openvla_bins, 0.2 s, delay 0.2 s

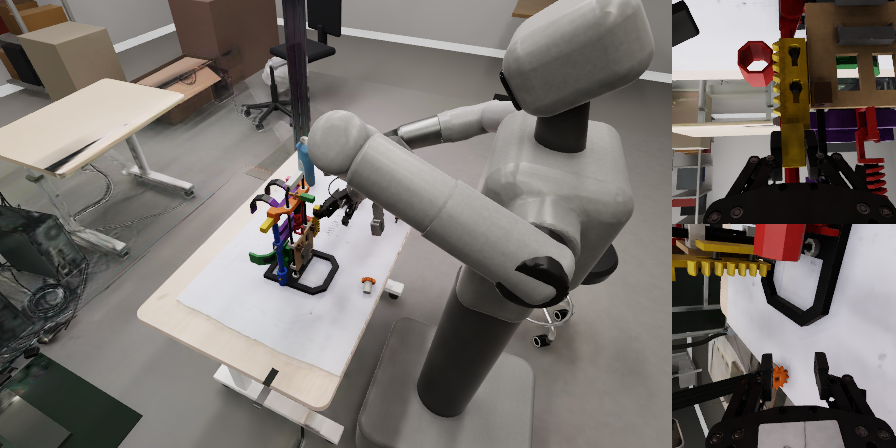R 30 -14 1089, -43 89 -17, 5 21 98, 32. L -44 -36 991, -66 32 68, -38 63 -67, 17. Camera 844, 0 -72 -69

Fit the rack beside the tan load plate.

128 128 128 128 128 128 121 126 127 129 128 128 128 0
